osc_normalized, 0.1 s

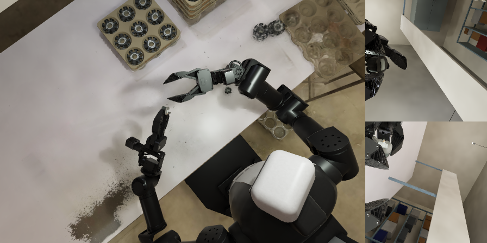R 527 48 409, 37 93 4, 86 -36 36, 51. L 485 104 365, 51 -72 47, -7 51 86, 29. Camera 341 126 1141, 9 -7 -99, -63 -78 0

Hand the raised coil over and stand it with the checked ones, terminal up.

[0.000, 0.000, 0.000, 0.000, 0.000, 0.000, -0.12, 0.082, -0.013, 0.001, 0.049, -0.058, 0.130, 0.61]
